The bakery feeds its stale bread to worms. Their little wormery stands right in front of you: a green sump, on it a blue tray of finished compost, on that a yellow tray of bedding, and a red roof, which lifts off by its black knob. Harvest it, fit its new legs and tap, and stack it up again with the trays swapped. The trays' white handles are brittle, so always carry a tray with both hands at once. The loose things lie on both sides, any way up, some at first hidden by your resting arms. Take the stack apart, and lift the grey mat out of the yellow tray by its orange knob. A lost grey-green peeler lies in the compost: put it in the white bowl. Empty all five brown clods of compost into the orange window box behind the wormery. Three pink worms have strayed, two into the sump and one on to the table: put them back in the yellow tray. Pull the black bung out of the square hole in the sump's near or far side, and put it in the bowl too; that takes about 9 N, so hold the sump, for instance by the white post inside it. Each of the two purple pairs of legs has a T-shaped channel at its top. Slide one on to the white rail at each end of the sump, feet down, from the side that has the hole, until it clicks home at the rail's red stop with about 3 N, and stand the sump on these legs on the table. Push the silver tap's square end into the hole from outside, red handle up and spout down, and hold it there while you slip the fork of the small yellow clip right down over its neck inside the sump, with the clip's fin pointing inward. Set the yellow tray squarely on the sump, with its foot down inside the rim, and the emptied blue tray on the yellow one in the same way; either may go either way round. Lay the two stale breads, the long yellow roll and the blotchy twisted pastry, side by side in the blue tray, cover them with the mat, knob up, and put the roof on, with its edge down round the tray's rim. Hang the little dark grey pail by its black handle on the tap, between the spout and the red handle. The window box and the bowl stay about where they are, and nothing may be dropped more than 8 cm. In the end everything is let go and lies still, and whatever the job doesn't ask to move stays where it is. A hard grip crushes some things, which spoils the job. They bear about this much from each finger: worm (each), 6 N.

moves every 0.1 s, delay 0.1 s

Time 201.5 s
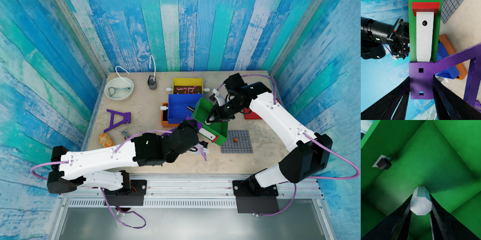C561 R535663340442581497576556532026 L516643325544548576454585473039

L495500501
L495500501
L495500501
L495500501
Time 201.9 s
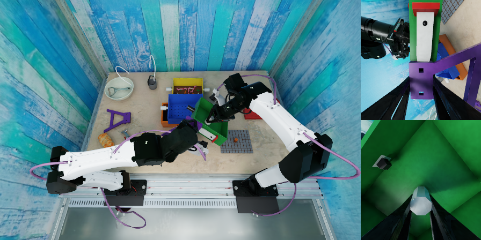C561 R535663340441581497576556531026 L516643325545547576455585473039

L496501500
R501502501 L497502500
R501502501 L497503500
R501503501 L497503500
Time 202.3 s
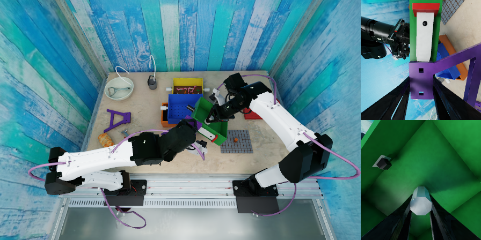C561 R535663340441580497576557531026 L516642325546547575454585474039

R501502501 L497502500
R501502501 L497501500
R503504500 L497499501
R503504500 L497498501
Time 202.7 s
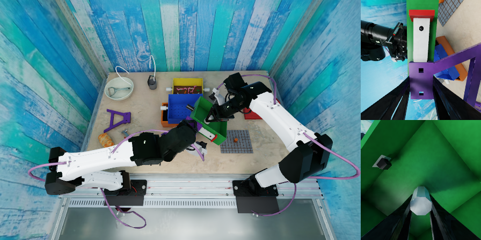C561 R534662340440580498575558531026 L516644325547549574453584474039

R503504500 L497498502
R503504500 L497499501
R503504500 L497498501
R503504500 L497498501
R503503500 L497498501
R503503500 L497498501
R503503500 L498498501
R503503500 L499497501
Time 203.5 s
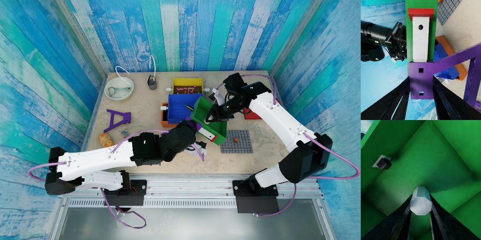C561 R534662340441580498576557532026 L515644325546549574453584474039

R503502499 L499497501
R502502499 L500497500
R502502499 L501498500
R502502499 L501498500
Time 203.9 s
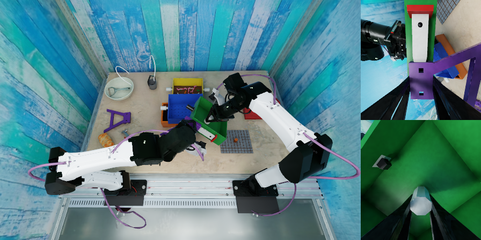C561 R534663340441581498576557532026 L515644325545549575452584474039

R502502499 L501498500
R502502499 L500497500
R502502499 L500496501501501499490
R501502499 L500495501
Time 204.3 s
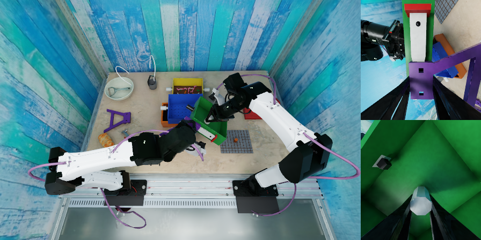C561 R535663341441581498576556532026 L514644325544550575451583474039

R501501498 L501495501
R501501498 L501495501
R501501498 L501495501
R501501498 L501495501
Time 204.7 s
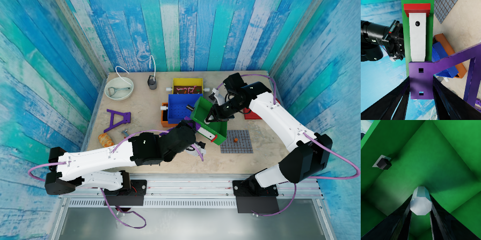C561 R535663341441581498576556532026 L514644325544550575451583474039

R501501498 L501495501
R500501499 L501495501
R500501499 L501496501
L502497500
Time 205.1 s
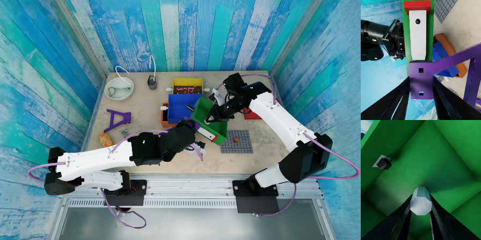C561 R535663340441581498576556532026 L514644325544549575451583475039

L502498500
L503498500
L503498500
L503498500
L502499500
L502499500
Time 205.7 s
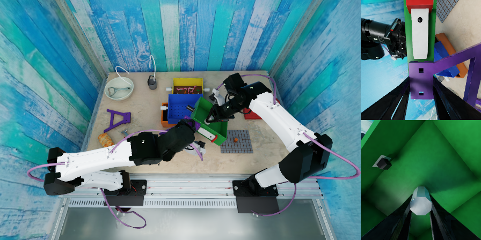C561 R535663340441581498576556532026 L514643326545548575452584475039

hold
hold
hold
hold
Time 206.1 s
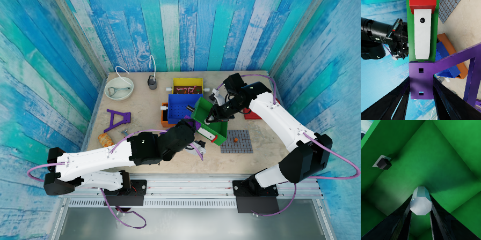C561 R535663340441581498576556532026 L515643326546548575453584475039

hold
L501502500499500499490
L502502500
L503502499
L505504498
L507505497
L508506496
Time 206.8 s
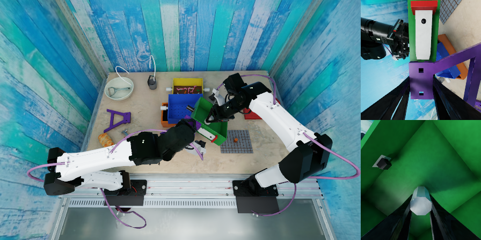C561 R535663340441581497576556532026 L515642326546548575453585475039

L509507496
L511508496
L510508496
L508507497
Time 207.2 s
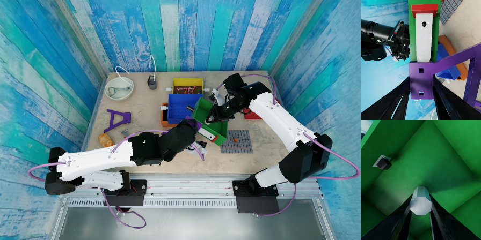C561 R535663340442581497577556532026 L516643325546548575453584475039

L507505497
L507505497
L507505497
L507505497
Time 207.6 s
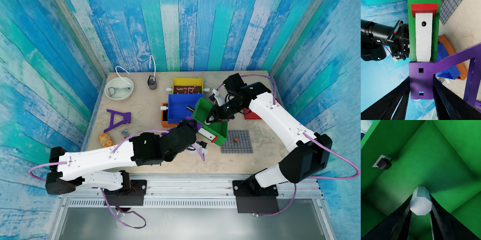C561 R535663340442581498577556532026 L516643325546548575453585475039

L507505497
R498498500 L506504497
R497498500 L505503497
R497497500 L504502497
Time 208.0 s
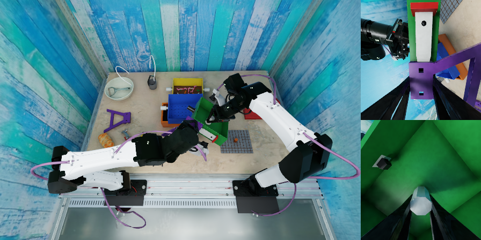C561 R536664340443582498578555532026 L516644325544547576453585474039

R497497500 L504502498
R497497500 L504502498
R497497500 L501501499
R497497500 L499499500
R497497500 L498499500
R497497500 L495498501
R497497500 L493497501
R497498500 L492496501
R497498500 L493497500
R498498500 L494497500
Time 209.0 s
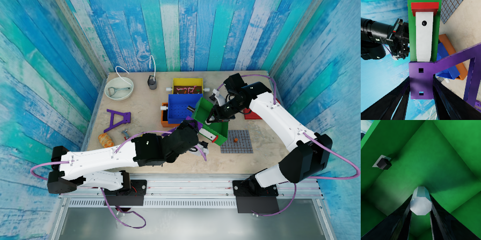C561 R536663340442581497577556532026 L516643325544547576454585474039

R499499501 L494498501
L494499501
L494499501
L494499501
L494499500
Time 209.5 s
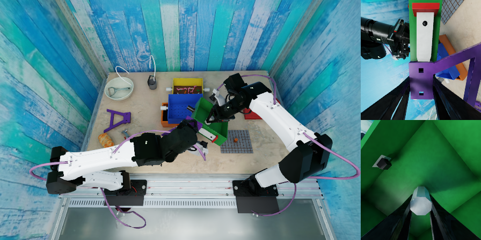C561 R535663340441581497576557531026 L516643325546547575455585474039

L495500500
R501501501 L496502500
R502502502 L496503500
R502502502 L497503500
